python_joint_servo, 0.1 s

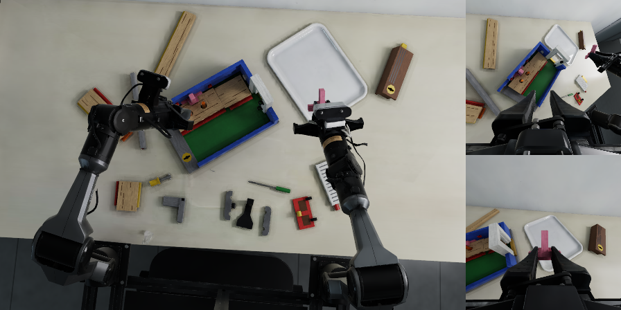R joints 10 92 -49 -39 -1 41, 426 -226 167, 80 14 -58, 16 -99 -2, 26. L joints -13 97 -83 -30 61 12, 372 113 237, 30 -50 -82, -33 -85 40, 29. Camera 127 -26 1315, 14 1 -99, 7 -100 0
right.servo_j([0.175, 1.599, -0.847, -0.684, -0.014, 0.712])
right.gripper.move(0.026)
left.servo_j([-0.229, 1.688, -1.452, -0.529, 1.057, 0.207])
left.gripper.move(0.029)

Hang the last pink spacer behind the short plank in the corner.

right.servo_j([0.103, 1.528, -0.768, -1.169, -0.347, 0.910])
right.gripper.move(0.000)
left.servo_j([-0.305, 1.791, -1.574, -0.664, 1.092, 0.258])
left.gripper.move(0.030)
